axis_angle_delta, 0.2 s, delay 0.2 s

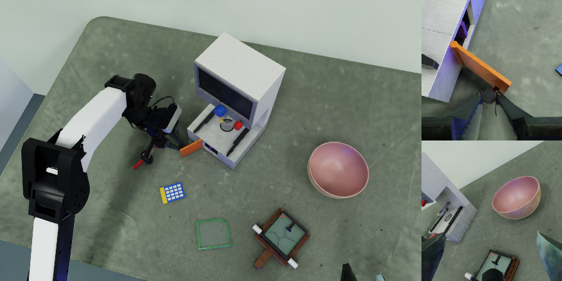R 229 -252 200, 93 23 -30, 3 -84 -54, 88. L 459 172 31, -9 -62 -78, -99 16 -2, 13. Camera 159 7 787, 40 10 -91, 24 -97 -1

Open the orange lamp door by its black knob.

right position: 0.0 0.0 0.0
left position: -0.4 -0.2 0.0; rotation: -0.29 0.95 -0.14 1.2; gripper: 1.0
